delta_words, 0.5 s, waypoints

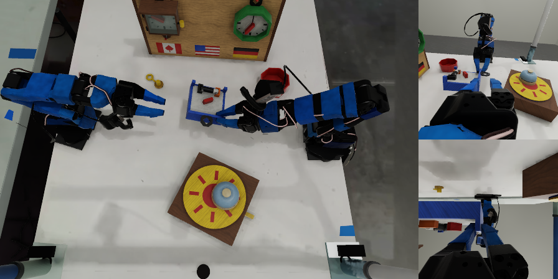R 28 526 249, -93 36 7, -8 0 -100, 6. L -106 467 253, 97 23 -9, -7 -9 -99, 18. Camera 623, 0 93 37, 100 0 0

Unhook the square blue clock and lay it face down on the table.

R left 65 down 62 away 6 tipnear 1 tipright 16 close 6 L left 10 up 10 near 6 tipnear 2 cw 1 tipleft 7 open 1
